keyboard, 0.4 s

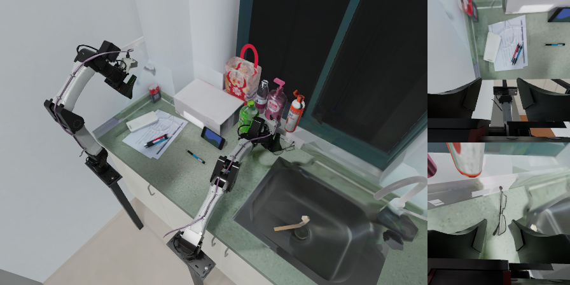R 334 1082 818, 88 41 24, 39 -33 -86, 60. L -420 804 925, 31 87 39, 76 3 -65, 87. Camera 1312, 0 79 61, 100 0 0

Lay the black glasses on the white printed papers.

R> d3 f4 s1 x1
